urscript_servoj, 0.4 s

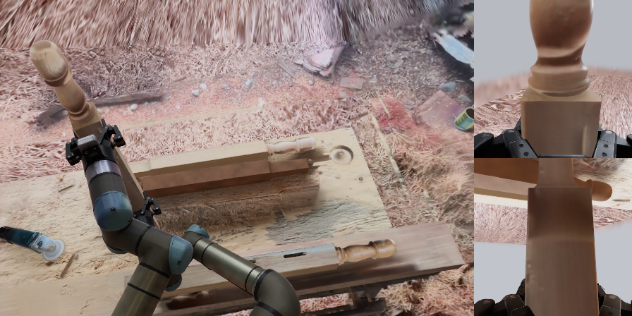R joints 135 -35 56 -186 -119 8, 684 311 298, 94 25 -24, -26 96 -1, 68. L joints 56 -88 80 -158 -42 170, 684 317 702, 95 26 -16, 27 -96 1, 68. Camera 0 -1 1483, 55 -4 -83, -16 -99 -5
servoj([2.3517, -0.6028, 0.9831, -3.2534, -2.0790, 0.1389]) # right
rq_move(58) # right
servoj([0.9837, -1.5356, 1.3979, -2.7597, -0.7274, 2.9590]) # left
rq_move(57) # left

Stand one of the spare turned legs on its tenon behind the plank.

servoj([2.3496, -0.5991, 0.9852, -3.2629, -2.0749, 0.1390]) # right
rq_move(174) # right
servoj([0.9812, -1.5299, 1.3993, -2.7626, -0.7274, 2.9585]) # left
rq_move(175) # left
